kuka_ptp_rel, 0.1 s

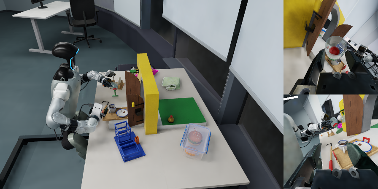R joints -1 -80 34 -16 78 -25 56, 198 -107 141, 26 97 1, 92 -24 -31, 61. L joints -1 39 12 -34 -78 40 -18, 269 81 159, 64 -77 0, -64 -53 55, 47. Camera 367 -1108 909, 6 82 -57, 100 -8 0

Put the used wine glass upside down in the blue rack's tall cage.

R: PTP_REL {A1 -1.56, A2 0.54, A3 -0.51, A4 -0.63, A5 4.10, A6 2.61, A7 -0.02}
R: GRIP(62.3)
L: PTP_REL {A1 0.09, A2 -2.68, A3 -1.33, A4 0.77, A5 -0.43, A6 -1.00, A7 -0.82}
L: GRIP(2.5)
